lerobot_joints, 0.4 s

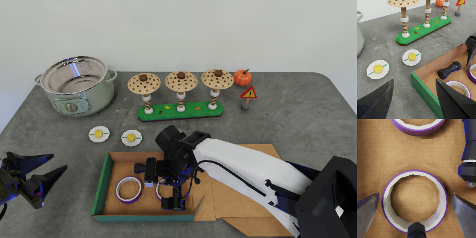R joints 40 115 83 -45 -12 -49, 303 -4 24, -1 30 -95, 100 0 -1, 86. L joints 13 52 34 -15 42 25, 297 248 186, 74 -52 -42, -57 -82 0, 49. Camera 73 -34 605, 65 0 -76, 0 -100 0
{"right_j1.pos": 40.1, "right_j2.pos": 115.0, "right_j3.pos": 82.6, "right_j4.pos": -44.9, "right_j5.pos": -12.5, "right_j6.pos": -49.1, "right_grip.pos": 97, "left_j1.pos": 12.5, "left_j2.pos": 51.8, "left_j3.pos": 34.4, "left_j4.pos": -15.3, "left_j5.pos": 42.3, "left_j6.pos": 24.7, "left_grip.pos": 56}

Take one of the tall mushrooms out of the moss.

{"right_j1.pos": 40.0, "right_j2.pos": 115.4, "right_j3.pos": 83.0, "right_j4.pos": -45.0, "right_j5.pos": -12.3, "right_j6.pos": -49.2, "right_grip.pos": 97, "left_j1.pos": 12.5, "left_j2.pos": 51.8, "left_j3.pos": 34.4, "left_j4.pos": -15.3, "left_j5.pos": 42.3, "left_j6.pos": 24.7, "left_grip.pos": 56}
